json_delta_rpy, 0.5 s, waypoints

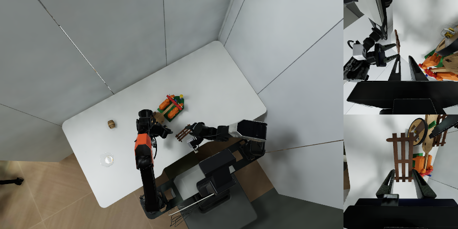R 262 -37 108, 48 44 -76, 77 20 61, 42. L 305 60 134, -38 -68 -63, 74 18 -64, 20. Camera 119 148 1462, 20 -10 -98, -46 -89 0

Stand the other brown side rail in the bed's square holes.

{"right": {"position": {"x": -7.8, "y": 18.1, "z": 2.4}, "rotation": {"roll": -0.8, "pitch": -2.9, "yaw": 4.9}, "grip": 0.00}, "left": {"position": {"x": -19.1, "y": -10.5, "z": -3.0}, "rotation": {"roll": -0.8, "pitch": 6.2, "yaw": 0.0}, "grip": 0.27}}
